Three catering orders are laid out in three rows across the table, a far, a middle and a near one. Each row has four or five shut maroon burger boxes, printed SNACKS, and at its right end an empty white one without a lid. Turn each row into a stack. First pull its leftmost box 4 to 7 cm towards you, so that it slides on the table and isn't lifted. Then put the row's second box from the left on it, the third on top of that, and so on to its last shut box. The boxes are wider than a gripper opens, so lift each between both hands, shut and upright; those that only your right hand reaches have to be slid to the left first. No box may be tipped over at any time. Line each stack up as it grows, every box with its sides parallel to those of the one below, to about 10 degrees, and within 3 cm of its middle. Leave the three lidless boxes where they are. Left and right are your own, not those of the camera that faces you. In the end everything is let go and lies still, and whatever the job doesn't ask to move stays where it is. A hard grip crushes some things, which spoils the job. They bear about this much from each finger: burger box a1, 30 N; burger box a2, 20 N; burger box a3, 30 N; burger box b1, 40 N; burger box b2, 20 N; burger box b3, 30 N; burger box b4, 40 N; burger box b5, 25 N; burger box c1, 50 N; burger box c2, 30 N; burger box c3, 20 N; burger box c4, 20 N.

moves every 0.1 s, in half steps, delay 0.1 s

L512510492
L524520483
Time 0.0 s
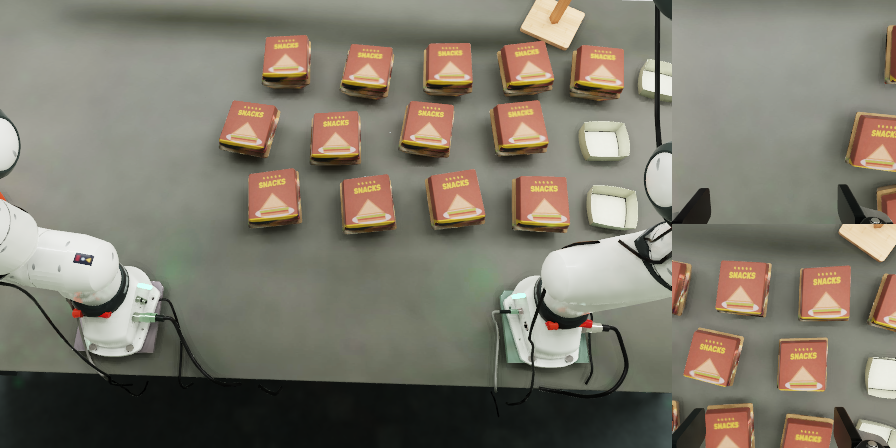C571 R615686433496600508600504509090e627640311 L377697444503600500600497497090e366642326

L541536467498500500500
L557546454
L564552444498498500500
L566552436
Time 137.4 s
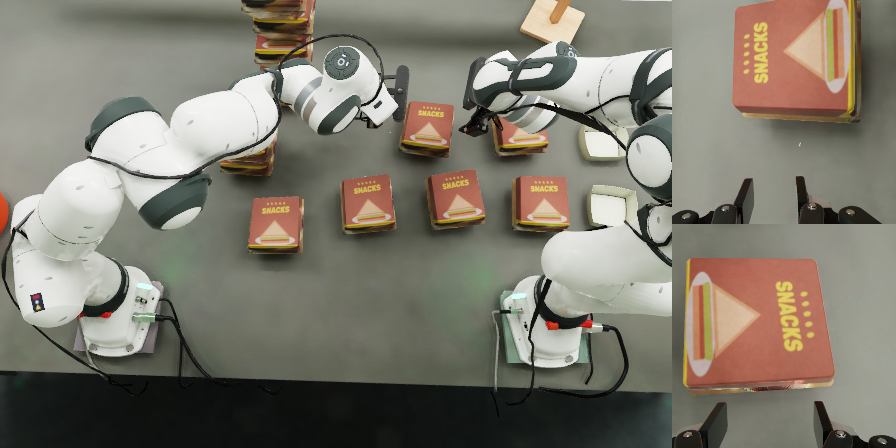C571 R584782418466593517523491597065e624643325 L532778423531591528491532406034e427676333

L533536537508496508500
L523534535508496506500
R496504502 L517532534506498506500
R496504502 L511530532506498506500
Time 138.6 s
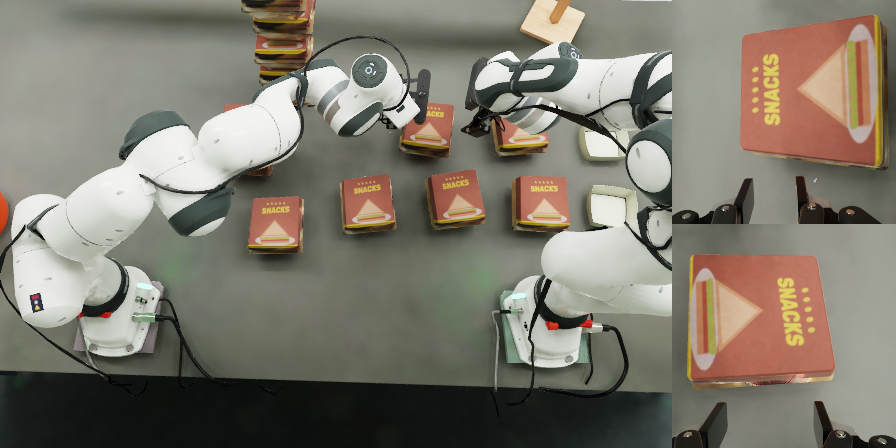C571 R585781417467593517523490597065e623643323 L543781426530590532491536407034e434688335

R496504504 L487522524502496506500
R498504504 L489520520
R498504504 L494516516
R498504504 L498510508
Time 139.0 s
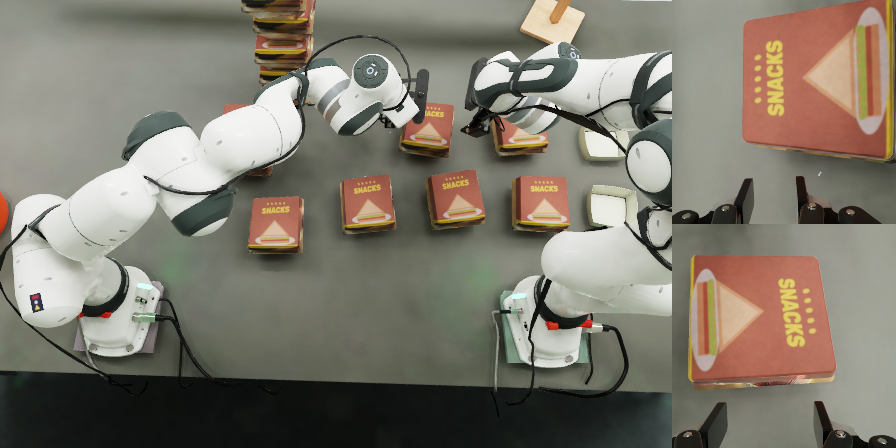C571 R585782417466593517523491597065e623643323 L542783428527590534491537408034e435689335

R498502504 L500502504
R498500506
R500498506 L500494498
R500498508 L500496496
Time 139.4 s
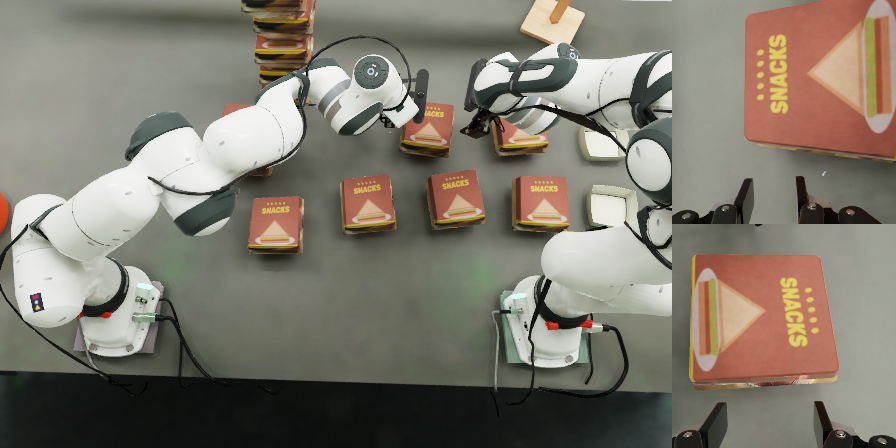C571 R585782417466593517523491597065e624643323 L542784429527590534491538408034e435691336

R500498506 L498498496
R500500504 L498500496
L498500496
L498500496
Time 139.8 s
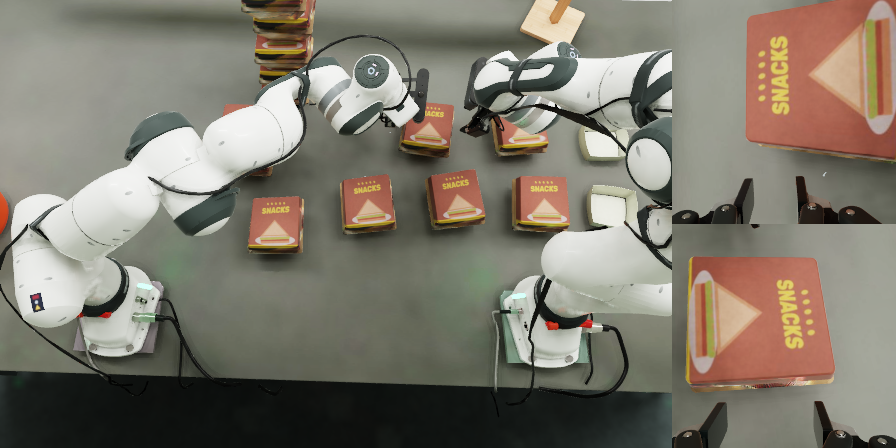C571 R585782418466593517523491597065e624643324 L542784429527590534491538408034e435691336

L498500496
L498500496
L498498498
L496498498
L496498498
R500518500 L498514498
R498536500 L498528498
R494564500 L498554498
R492588500 L498574500
R490594498 L502580504
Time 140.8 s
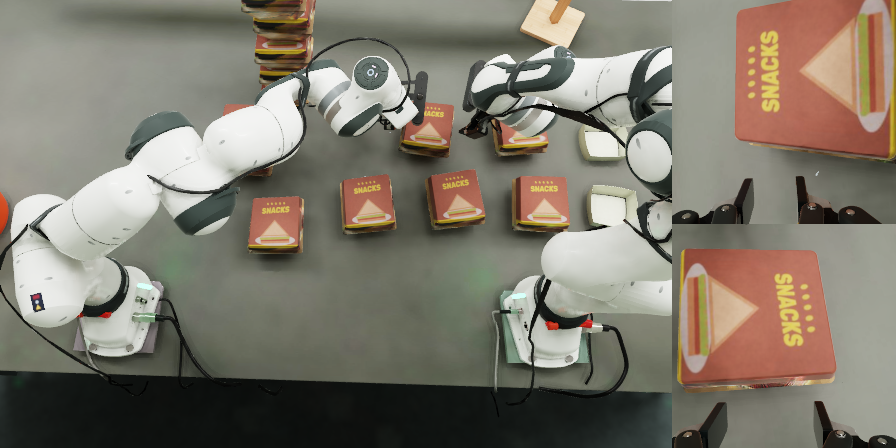C571 R585786418467593518524490597065e625645328 L541788428526591532491536407034e435692336

R486600502 L508588508
R480598507 L514592510
R474580511 L526578509506500496500
R468564513 L538562509506500496500
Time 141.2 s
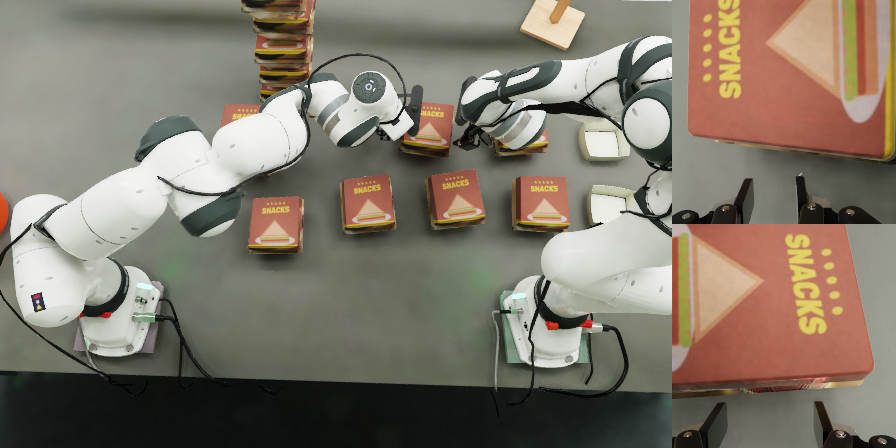C571 R583801417467593517523490597065e629651342 L540800427525591532491535407034e437697337

R466536513 L548538509506500496500
R464514513 L552520509504500496500
R474498511 L542510509
R482490506 L530506511
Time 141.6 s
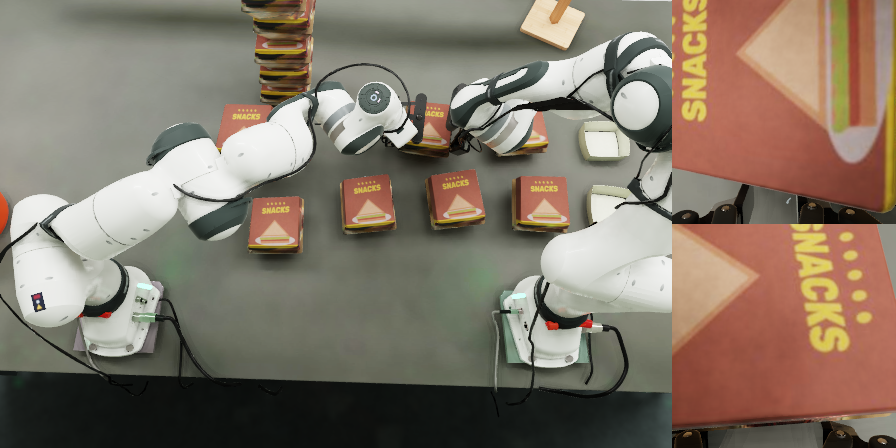C571 R579808418466593516523491597065e629657351 L544805426526591533491536407034e438704338

R490486504 L520504513
R490484502 L518500512
R488464500 L518482508
R488446498 L518464506
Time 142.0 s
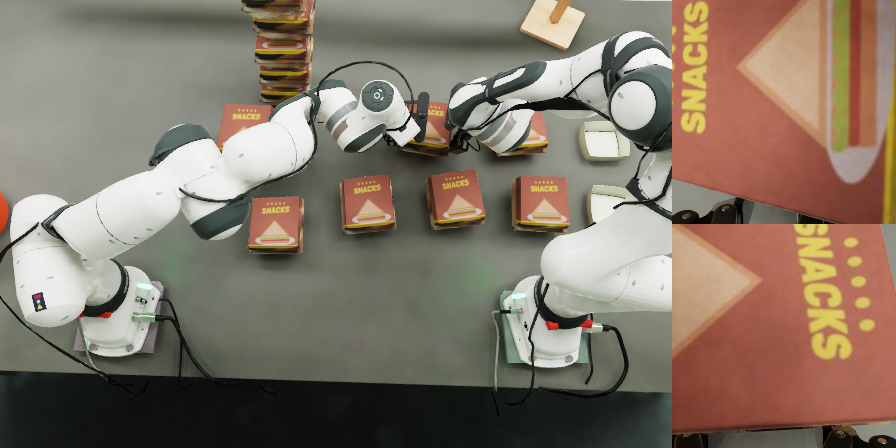C571 R579808419467593517523491597065e629657351 L545805427525591532491536407034e439705339

R488436496 L516456504
R488426492 L516450502
R488434490 L514460500
R488448484 L514476496
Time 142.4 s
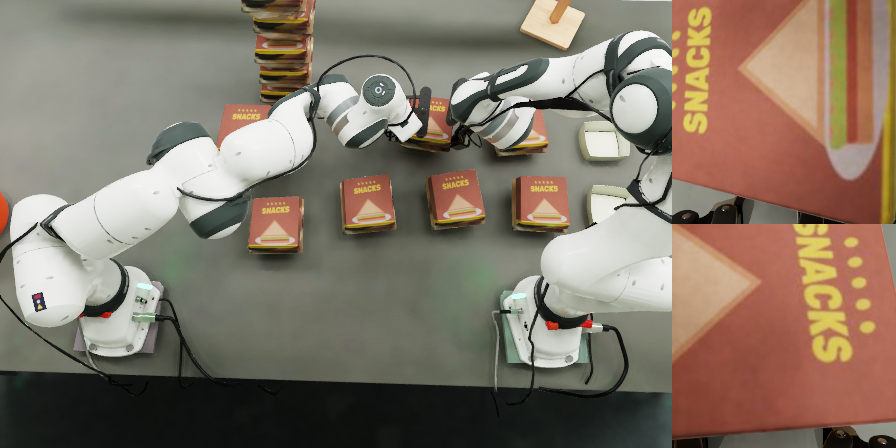C571 R579805421466592518523490597065e628656349 L546800428526591533491536407034e438704339

R487460480 L512488494
R487470476 L512496492
R487474474 L512498492
R487474474 L512498492
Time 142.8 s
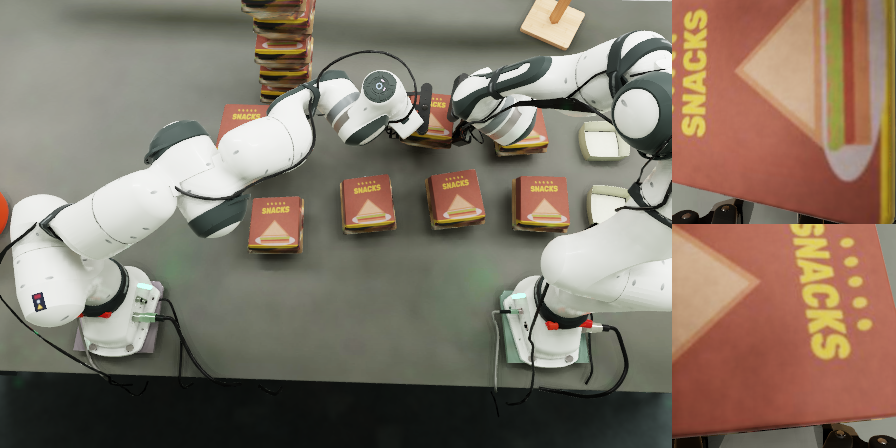C571 R579802422466592518523489597065e628654346 L546798428525591533491536407034e438703339

R487474478 L514498492
R488476484 L514496494
R488480492 L512494498
R484486496 L510496500
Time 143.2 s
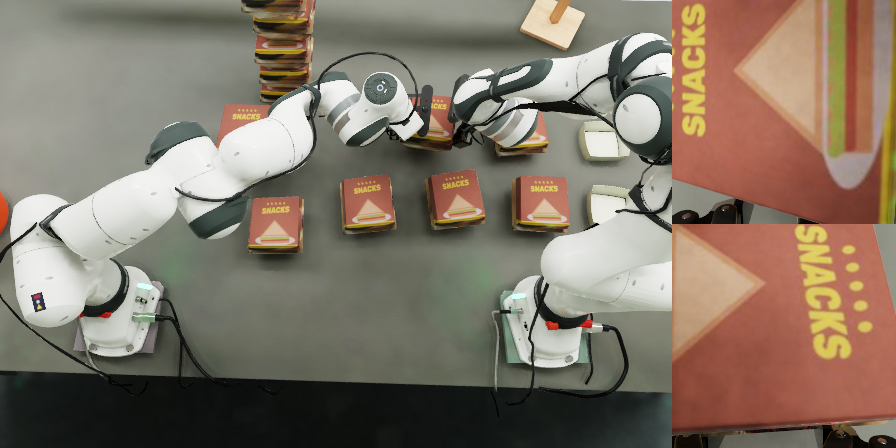C571 R580800420467593518524490597065e627652344 L546798427525591533491536407034e438703338

R482490498 L510496502
R482492498 L510496502
R482492498 L510496502
R482492498 L510496502
R482492498 L510496502
R482492498 L510496500
R482492498 L510496500
R482492498 L510496500
R482492498 L510496502
R470484499 L496490500
R456476497 L484482498
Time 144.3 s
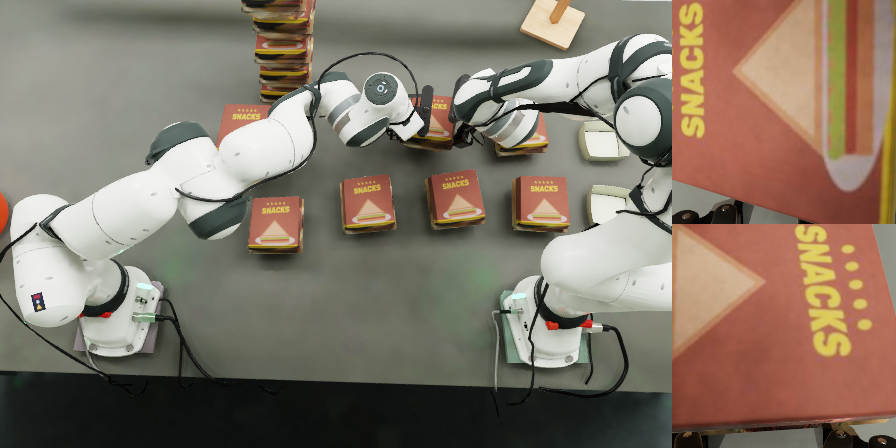C571 R580800419467593518524490597065e626652343 L546798427525591533491536407034e438702338

R424454496 L452460495
R396434495500494502500 L424438492502498496500
R368416494502494502500 L396418487502498498500
R350404494502492504500 L375404479
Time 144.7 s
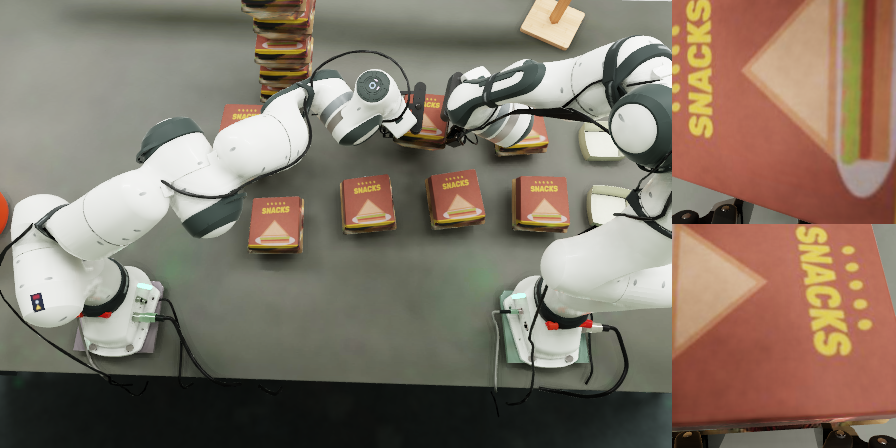C571 R573796418468593517524491597065e623650340 L539795428524591534492537407034e436694336

R344400494502492504500 L367400472500500498500
R342400496500492504500 L367400468500500498500
R346402500500494504500 L367404468
R350404506502494504500 L371406470502500498500
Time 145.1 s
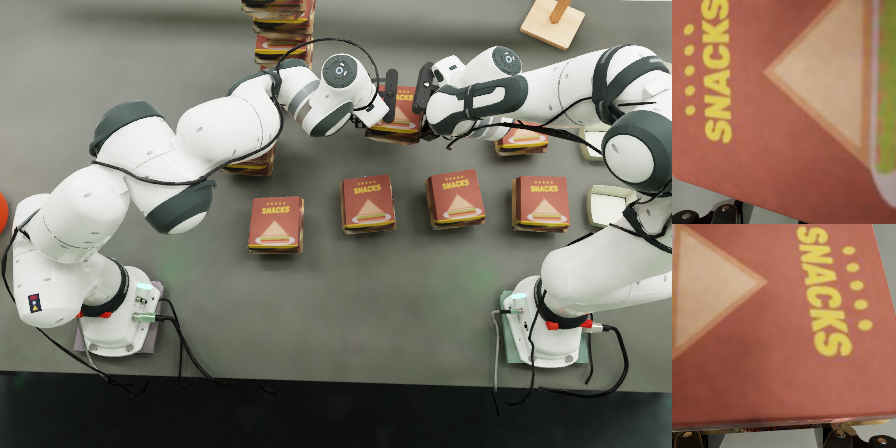C571 R553783416467593516522491597065e617646331 L519782427522591534493536407034e427674331

R352406510502494504500 L373408471
R352408512502494504500 L373408473502500498500
R352410514502494504500 L375408473
R354410516502494504500 L375406473502500498500
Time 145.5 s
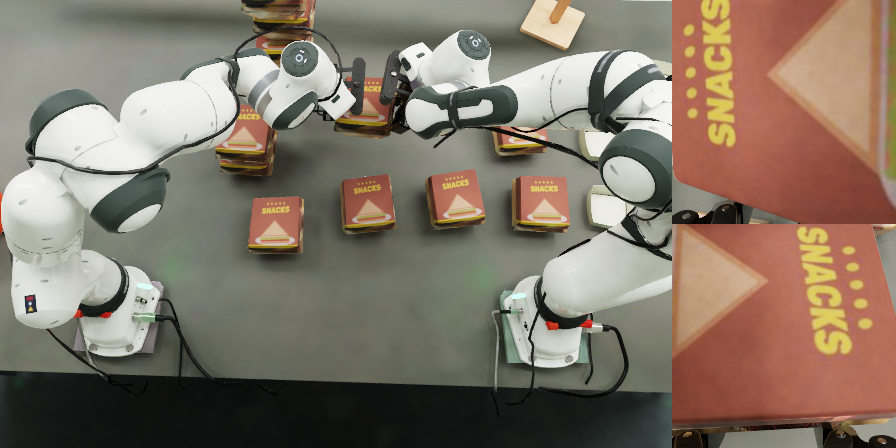C571 R532770413467593515519491598065e613645326 L499769425520592535494536407034e413658326

R368422520502496504500 L389418475
R383436521 L403430473500498496500
R393450525 L413442472
R421474530 L443458476
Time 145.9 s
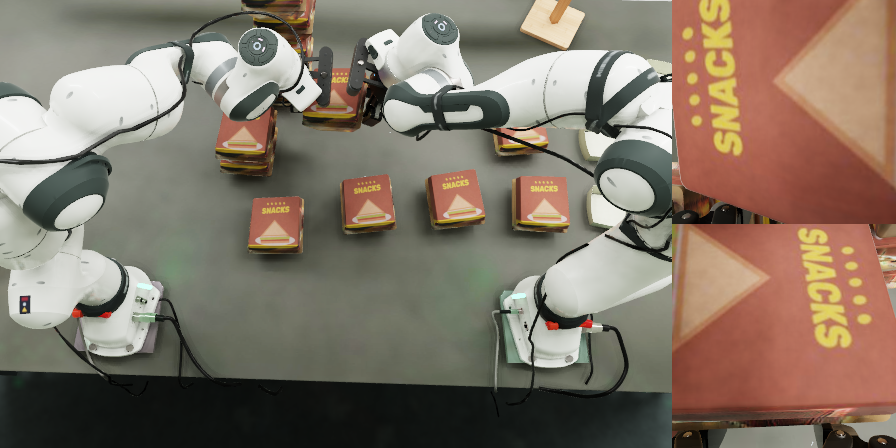C571 R515757411467593515517490598065e610645325 L481758424518591536494538408034e397648323

R417490532500496504500 L439468476
R409502533500496504500 L431474476498498498500
R395506531 L417478474
R415510532 L437480478
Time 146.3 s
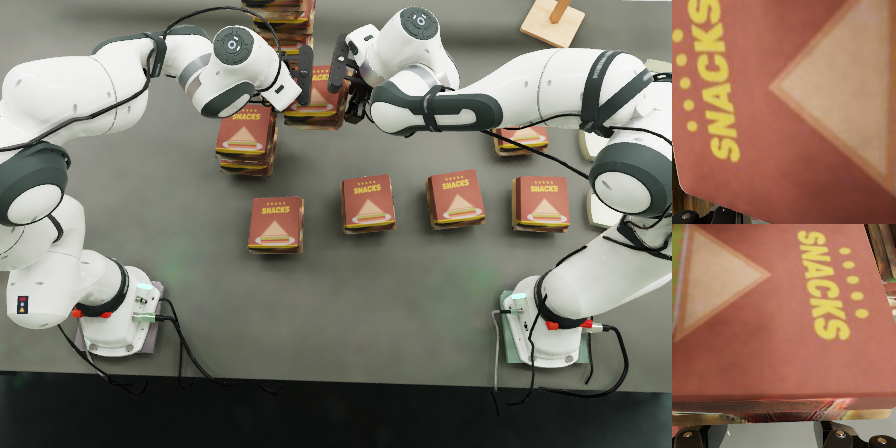C571 R505752409467593515516490598065e608646326 L471755422517591537495538408034e385644322

R411514530500498506500 L435480474496498496500
R405516531 L429482474
R393516529 L417484474
R409516531 L433484480
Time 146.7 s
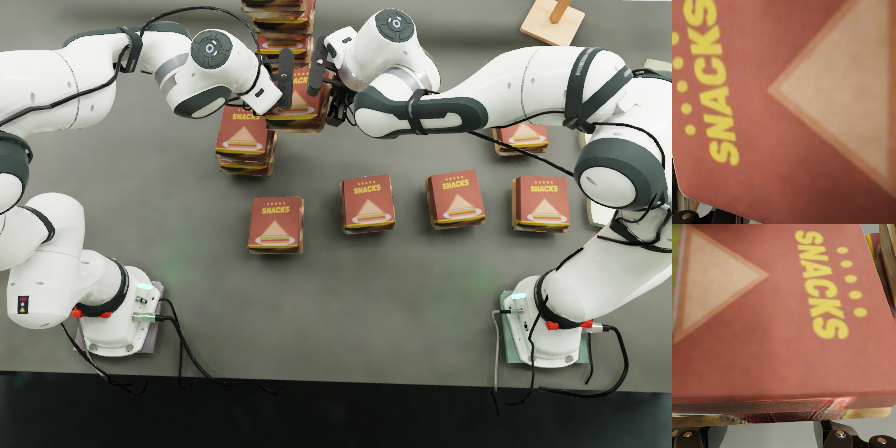C571 R494752407467593515515490598065e603649329 L460755419516592537496538407034e374642322

R405516531498498506500 L429482478498498494500
R401518531 L425480476
R391518529 L415480474
R409518533 L433480480
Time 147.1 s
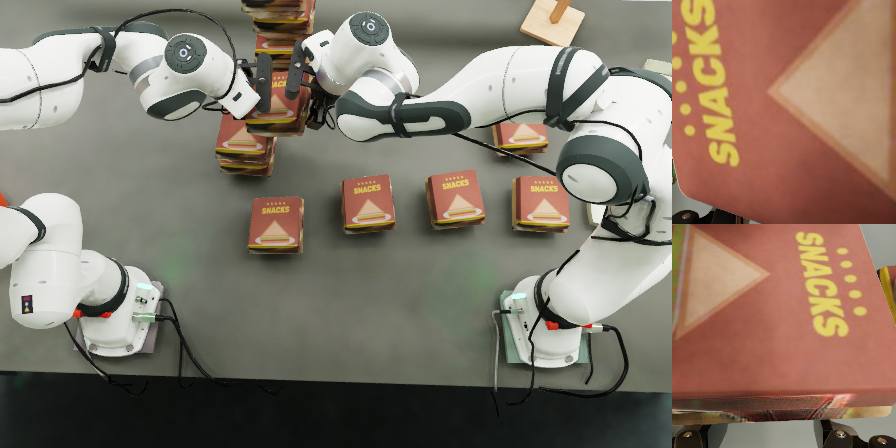C571 R483752405467593514515490598065e598653332 L449755417515592536496537407034e362641322

R405524531500498504500 L429484478
R401528531 L425486478500498496500
R393530529 L417490476
R393544529 L415504476
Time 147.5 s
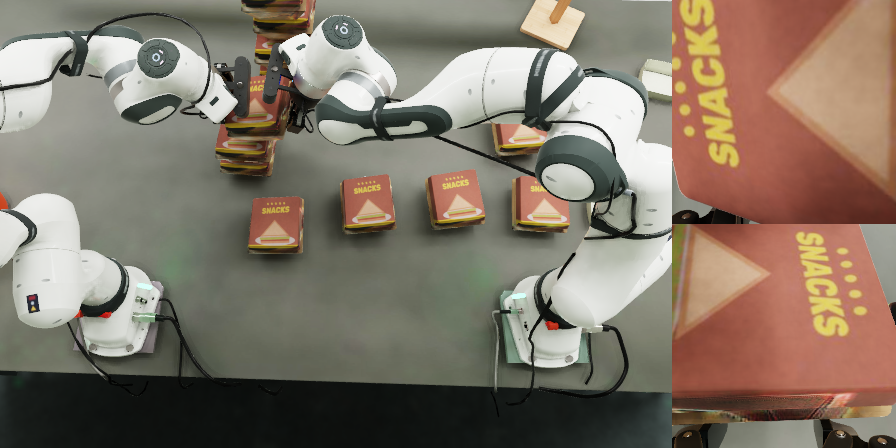C571 R472752402467593514514490599065e592657335 L437756414515592536497536407034e351642319

R395560531 L419518476
R419566536 L443522482
R441568542 L468524489
R465554547 L488514496
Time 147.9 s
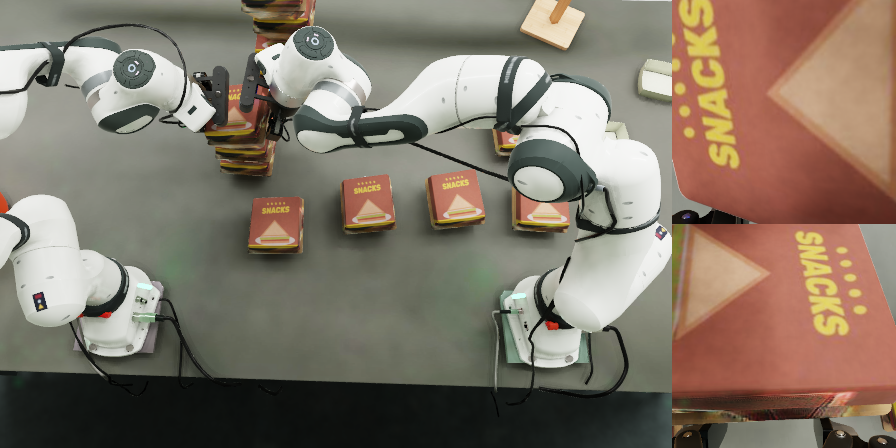C571 R460757400467593513513491599065e584664338 L426760411515593535498536407034e344643315

R475538549502500506500 L498504502
R497524546504500506500 L484496506
R515516544504500506500 L468494509
R545514541504500506500 L452478509
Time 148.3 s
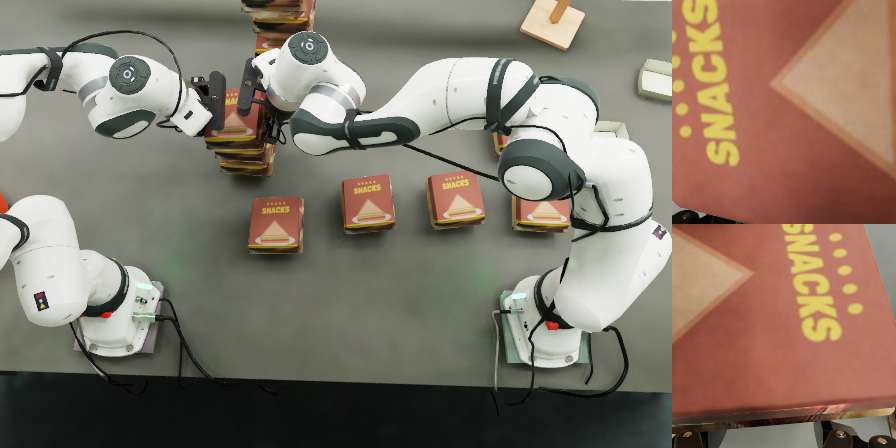C571 R459761400467594512513491599065e583666339 L424762410515592535497536407034e343643314

R577512538504500506500 L442460508
R595510531 L442448506
R611508525 L450424501502502498506
R617506519 L462408497502504498506
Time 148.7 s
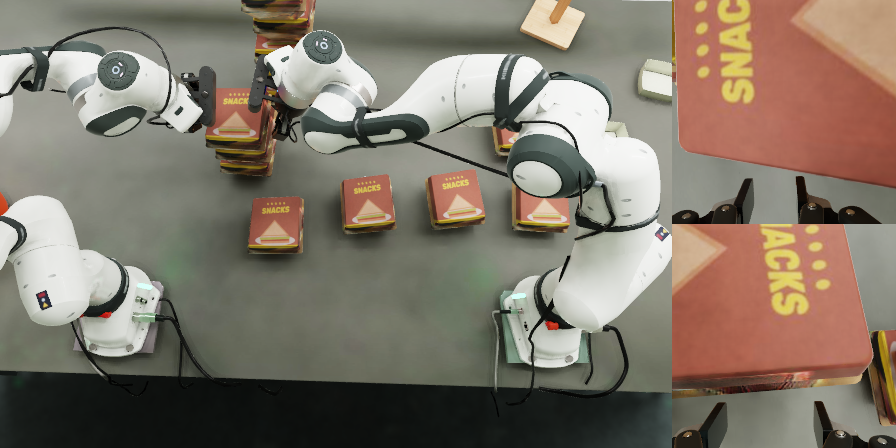C571 R466762404466593514515490598065e586663339 L419759412515592536499536407034e339644312

R618508515500494504500 L474396495502504498505
R590508512500494504500 L482416496
R588512514500494504500 L494422500498504498500
R591516518500494504500 L504428502
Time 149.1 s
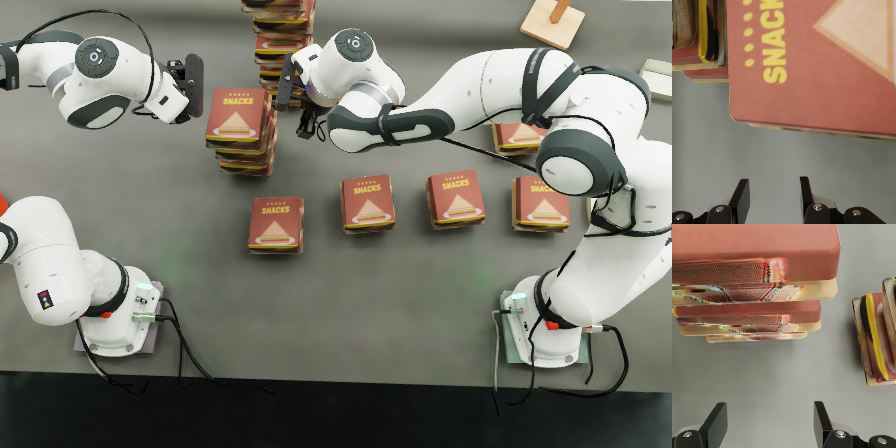C571 R480761404467593514514490598065e595657337 L416748411516592537499537407040e329648306

R599518521500494504500 L512426504
R585516522500496504500 L512438504
R589514524 L534452503494502500500
R591512522502496506500 L554464501490502500500
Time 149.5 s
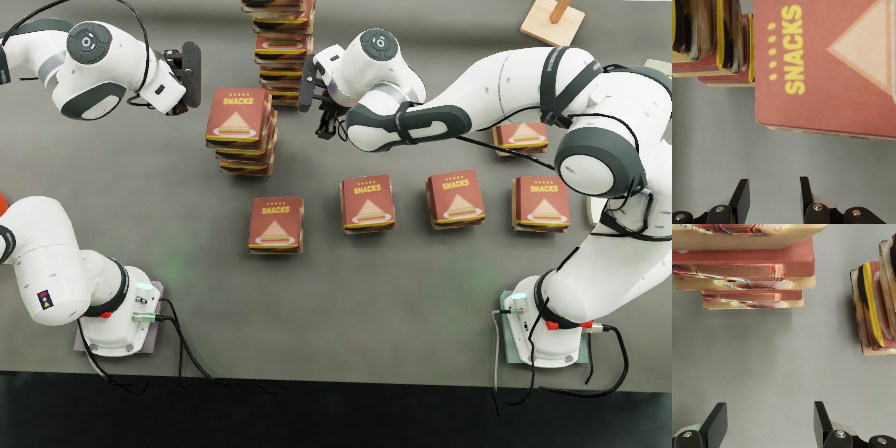C571 R491763405467594513513490599065e600653335 L418740411516592537499537407040e327649304

R601512523502496506500 L570470502488504500500
R585510522502496504500 L558478508490504502500
R589510524502496504500 L566488516490502506500
R589508524504496504500 L575494518490500506500
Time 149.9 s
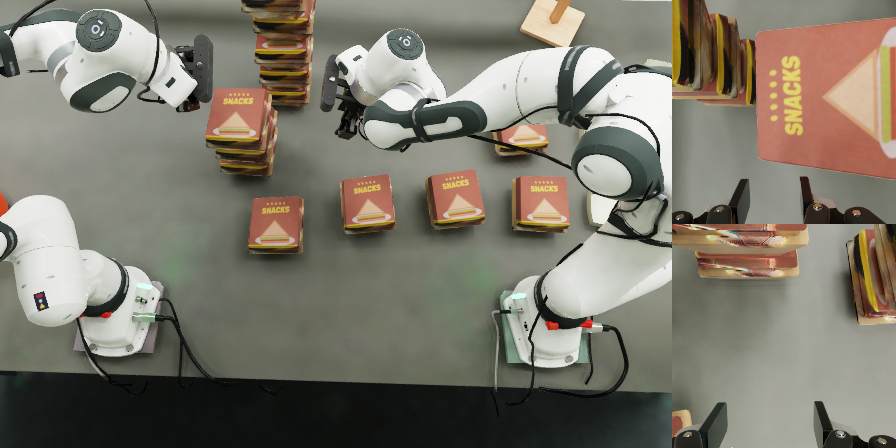C571 R503765406467594512511491599065e605650332 L427736409518593533499533406040e330648308

R599510523504496506500 L589496520488500506500
R583508524504496506500 L573496520490500506500
R589508524504496504500 L577496522490500506500
R591506526506498504500 L581494522490500506500
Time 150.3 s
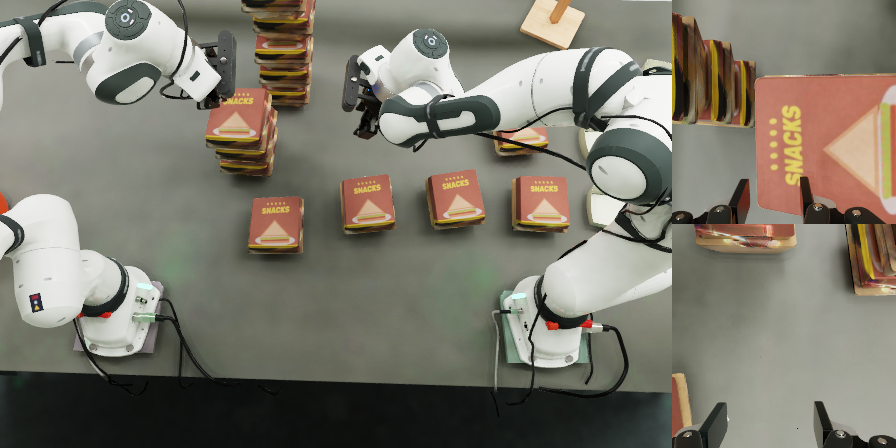C571 R515767407467594511510492599065e609647330 L438736409517594528499529404040e339644313

R599508527506498504500 L589492520490502504500
R583504526506498504500 L571492520492502504500
R587504526506498504500 L575496522492502504500
R591504526506496504500 L579496522490502504500
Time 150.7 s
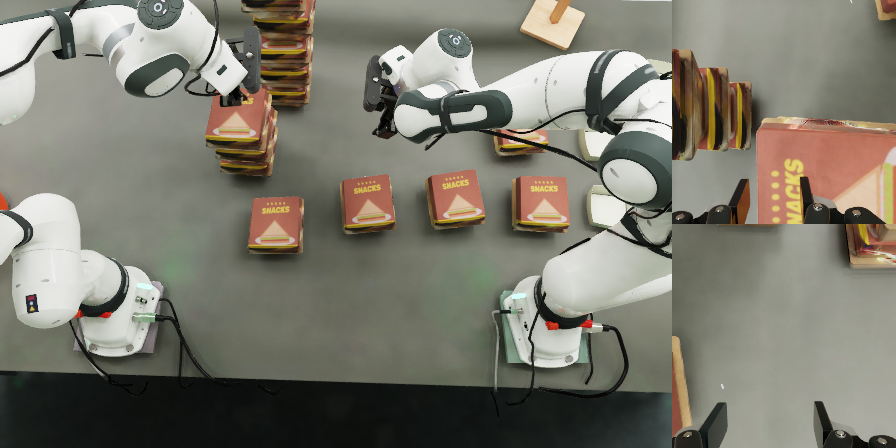C571 R526769408467594510509492599065e613645327 L449736410517595525500525403040e351642317

R601506525506496504500 L589496522488502504500
R585504526506498504500 L573496522492504504500
R589504526506498502500 L575506526494504504500
R591504524506498502500 L577514528496504502500
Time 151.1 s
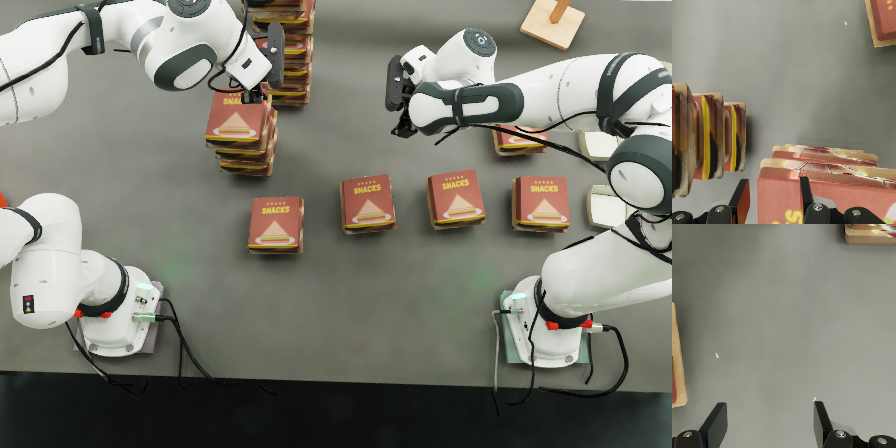C571 R538771409466594510508492599065e615644324 L460736410516597520500521402040e362641320

R601504523506498502500 L583520528494502502500
R587502522506498502500 L569516528
R591502522506498502500 L571526532500504502500
R597500521504496502500 L573536536504504502500
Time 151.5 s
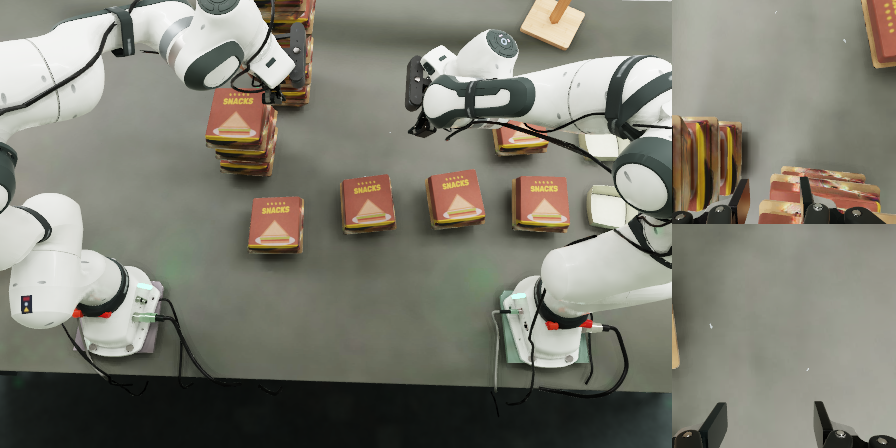C571 R549772411466593511508492599065e617643321 L470739411516597518500518402040e374641321

R607502523 L579546538504504500500
R591500524 L567538534
R593500523 L569542536506504500500
R595500521506498502500 L575546536506504498500
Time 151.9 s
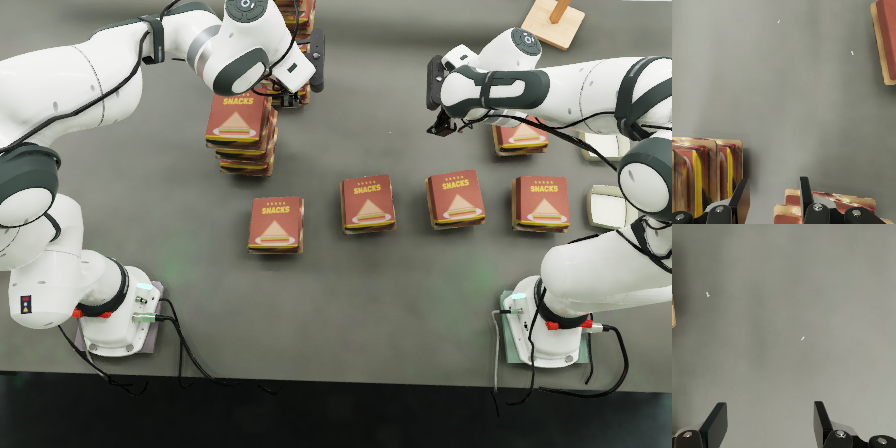C571 R561774412466594510506492599065e619642320 L479745413515597519500519402040e386644322

R605502521506498502500 L581550538506504498500
R589500520506498502500 L567542534506504498500
R591500520 L567546540506504500500
R595502519506498502500 L571550542506504498500
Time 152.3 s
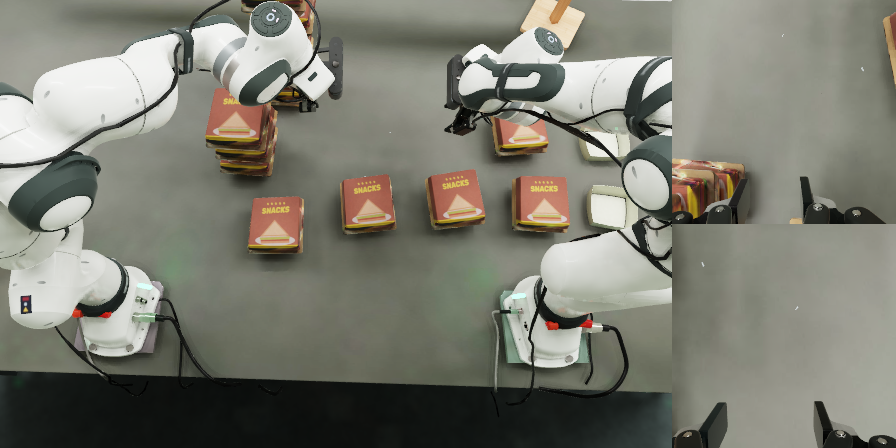C571 R572775414466594510506492599065e621642318 L489752415516596522500522402040e397648322

R605504521506496502500 L577554544506502498500
R589502518 L563546540
R591502520 L567550542504504498500
R595502519 L573552542504502498500
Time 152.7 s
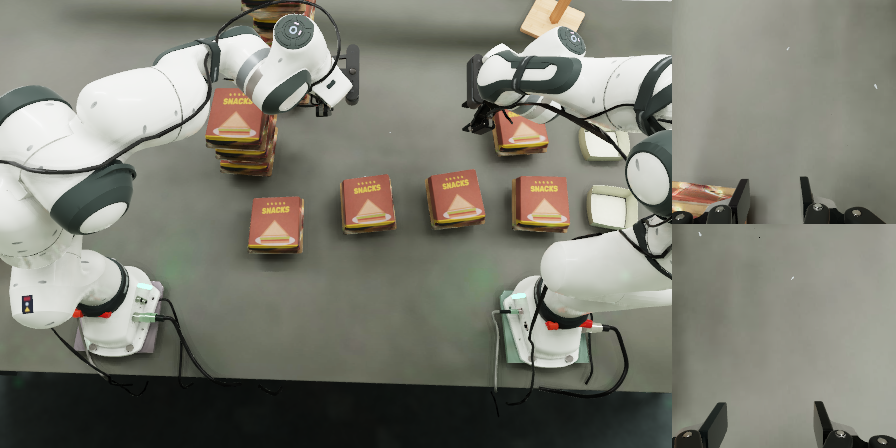C571 R584776415466594510505491600065e622641318 L497759417516596524500524403040e407653324

R605502519 L579556544506504496500
R589502518 L567546540506504498500
R593502517 L569552540506502498500
R595504517504498502500 L573554540
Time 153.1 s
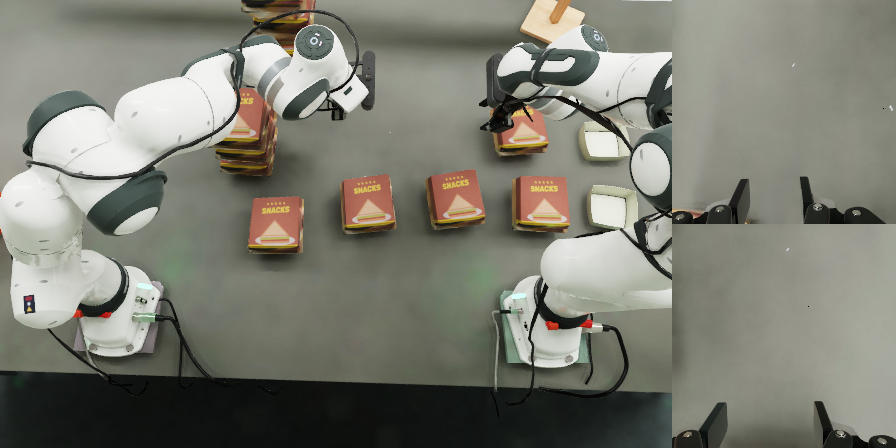C571 R596777416466594510505491600065e625641319 L506766420516595526499527404040e415660326

R605506517504496502500 L581558542504500496500
R589504518506496502500 L567550538
R593506521506496500500 L567554540504500496500
R597508523506496500500 L569554540504500496500
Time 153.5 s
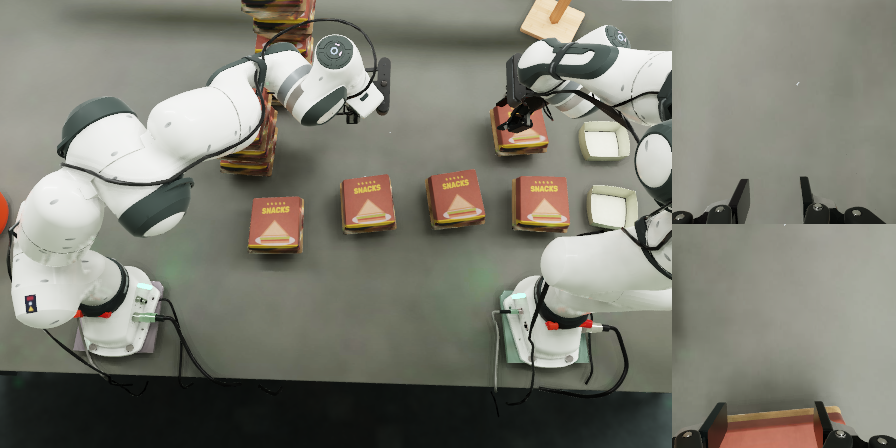C571 R607778417466593510505491600065e627641319 L515773422516595528498529404040e423668328

R607512525504494500500 L575558540504498494500
R593512523504494500500 L563548536504498494500
R599514527504494500500 L553544533
R603518531504494500500 L545536531
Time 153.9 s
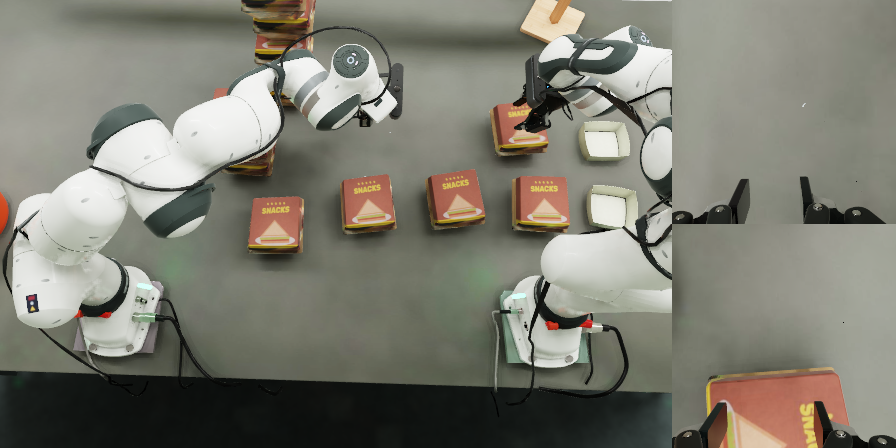C571 R618778417466593511504490599065e629641319 L523779425517594531498531405040e429676330

R613522533502494500500 L541532529
R597524533 L533524525
R593528533 L523520521
R585530534502494500500 L514516518
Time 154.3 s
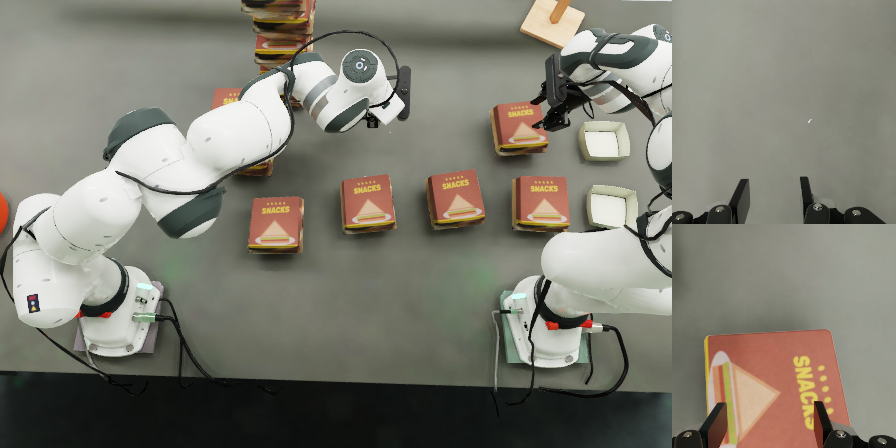C571 R630777418466593511504490599065e632642320 L528782427518593532498533406040e432681332

R581530532502494498500 L510512514
R577528528502494498500 L506512512
R571526526502494500500 L504510510
R565524524502494500500 L502510508
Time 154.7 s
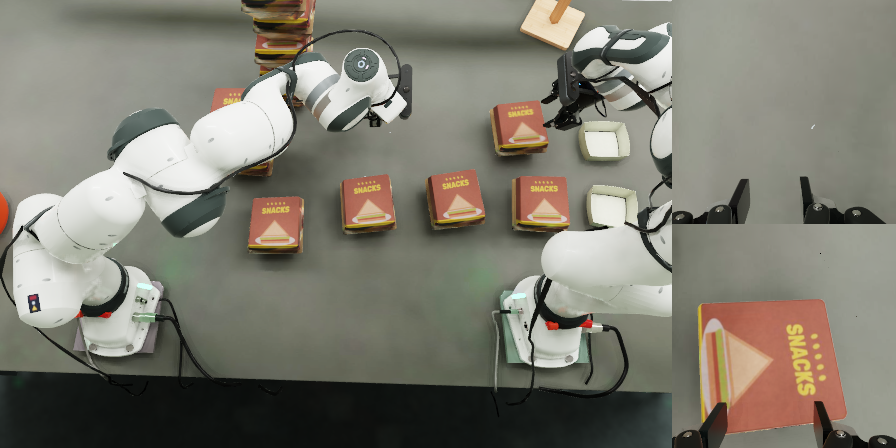C571 R637779419466593511503490599065e634643323 L529783428518593532500532405040e432683333

R559524524 L502506504
R557524522
R553524523
R555524523 L500498498
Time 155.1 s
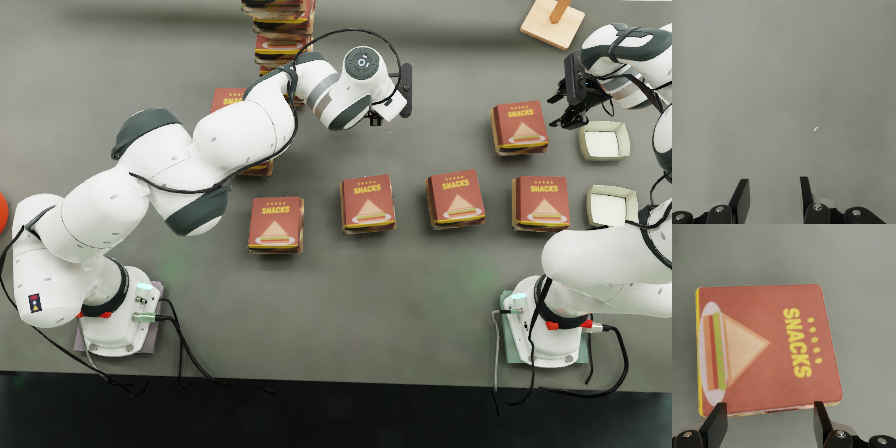C571 R641779420466593511503490599065e635643324 L530785429518593531500531405040e433684334

R555524521
R551524521
R545524519
R539524519
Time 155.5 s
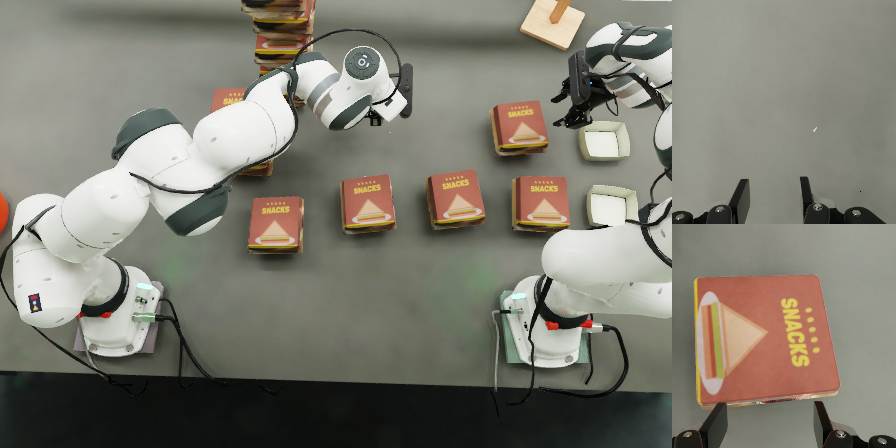C571 R643779421466593511503490599065e636643325 L530785429519593531499531405040e433684334

R537524519502494498500
R536522517502494498500
R536522517
R532522515
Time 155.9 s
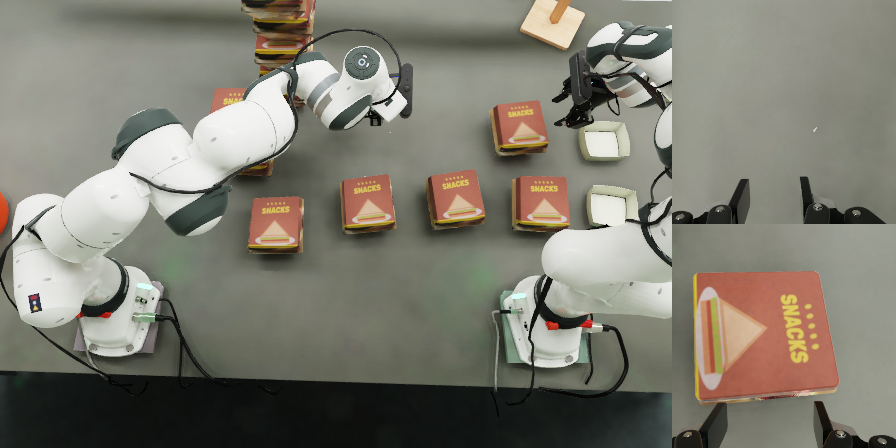C571 R644779421466593510502490599065e637644326 L530785429519593531499531405040e433684334

R522520511
R512514508
R502506504
R496498502
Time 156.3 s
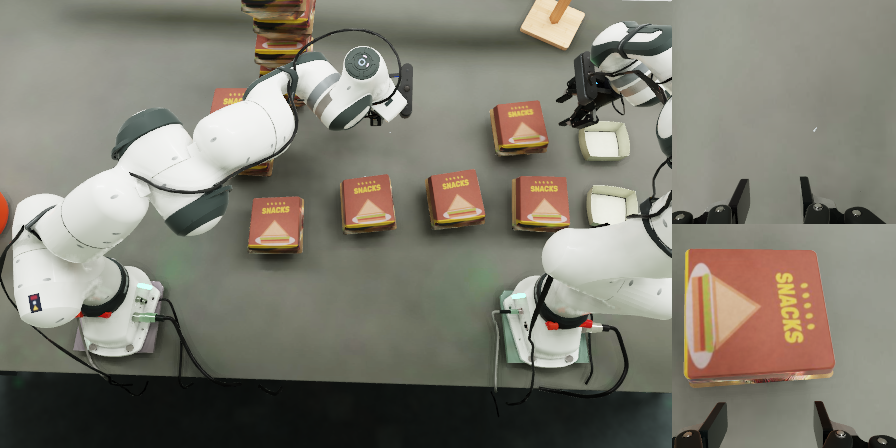C571 R648783423466593510501490599065e639645329 L530785429519593531499531405040e433684334

R496494498
R496492498
R496492496
R494492496
R494494496
R496494494
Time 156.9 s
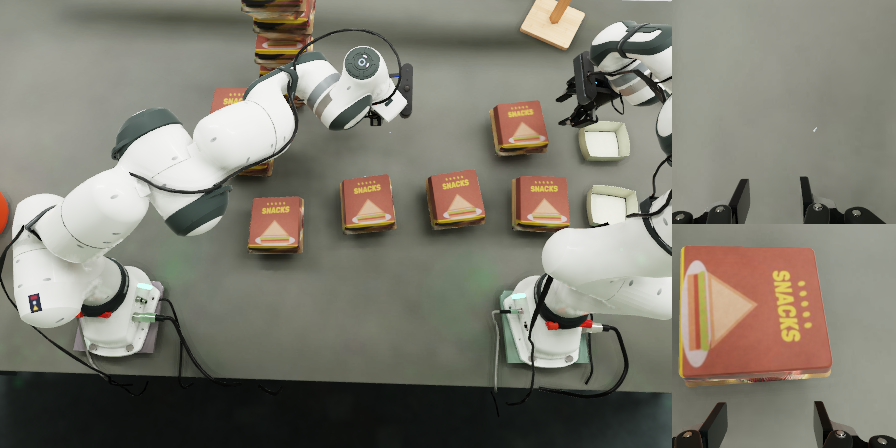C571 R648783424466593510500489599065e639646330 L530785429519593531499531405040e433684334

R498494494
R498494492
R498494492
R498496492
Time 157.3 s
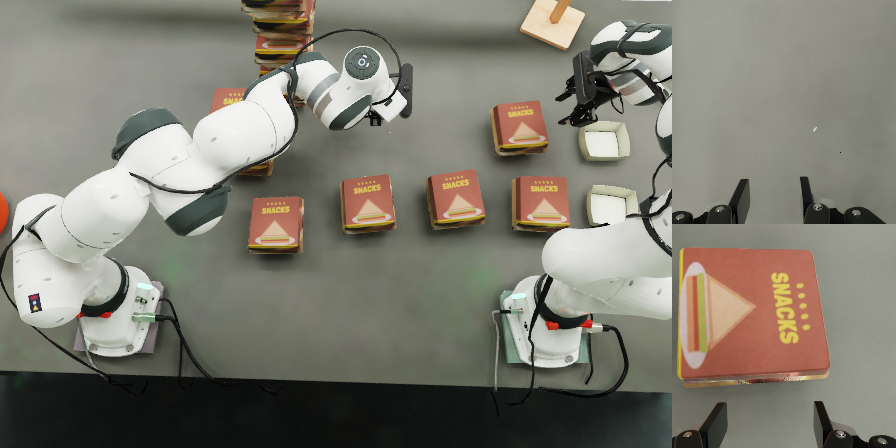C571 R648782424466593510500489599065e639646330 L530785429518593531499531405040e433684334

R498498492
R500500496
hold
hold
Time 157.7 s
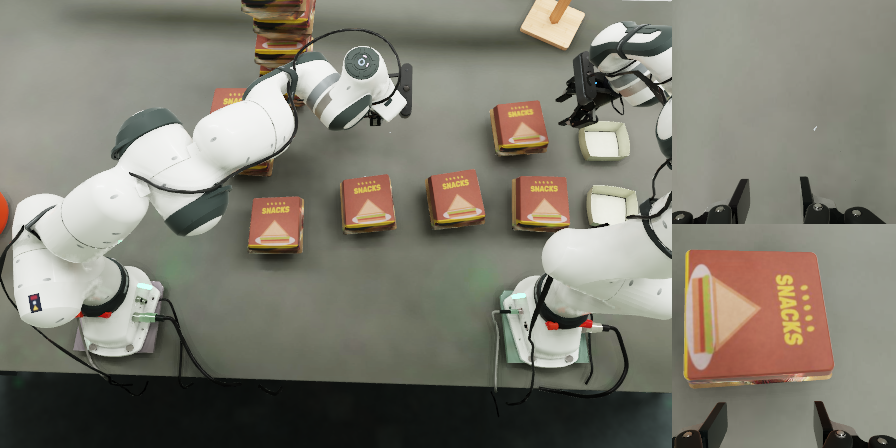C571 R648782423466594510500489599065e639645329 L529785429518593531499531405040e433684334

hold
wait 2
R500522502 L500518498
R498544502 L500536498
R494574502 L502558500
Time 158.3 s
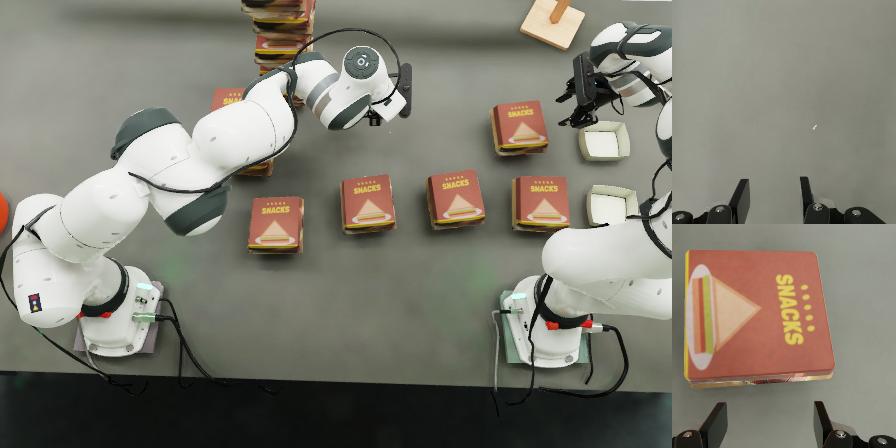C571 R648782422467594510500489599065e639645329 L529785429518594530499531405040e433684334

R490598506 L506578502
R486612512 L512586508
R482618514 L514596512506502498500
R480620517 L514598516506502496500
